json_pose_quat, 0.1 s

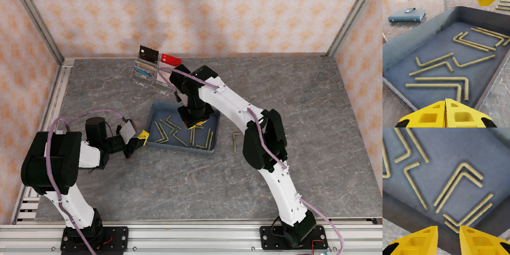R 360 -4 96, 2 5 -100, 45 -89 -3, 20. L 336 169 55, 48 -80 -36, -87 -49 -6, 0. Camera -149 9 952, 50 0 -87, -1 -100 0
{"right": {"position": [0.360, -0.004, 0.096], "rotation": [0.021, -0.972, -0.233, -0.016], "gripper": 0.020}, "left": {"position": [0.336, 0.169, 0.055], "rotation": [0.265, 0.703, -0.430, 0.501], "gripper": 0.000}}

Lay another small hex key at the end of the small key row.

{"right": {"position": [0.355, 0.049, 0.085], "rotation": [0.067, -0.912, -0.404, -0.040], "gripper": 0.021}, "left": {"position": [0.328, 0.173, 0.037], "rotation": [0.268, 0.733, -0.415, 0.468]}}
